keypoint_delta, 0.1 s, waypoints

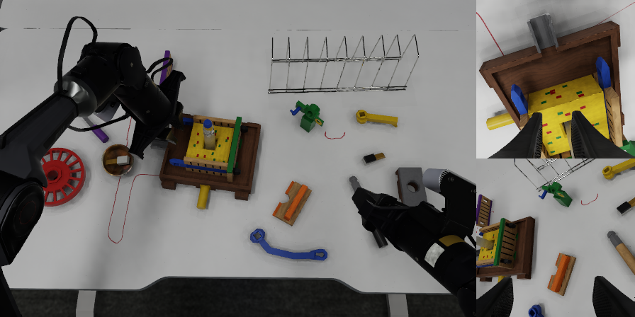R 205 643 221, -30 64 71, 83 54 -13, 61. L -123 737 391, 26 97 3, 43 -14 89, 21. Camera 853, -1 91 42, 100 1 0

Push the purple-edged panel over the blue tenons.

R500501499497497503504502500 L497504526496497518472505525
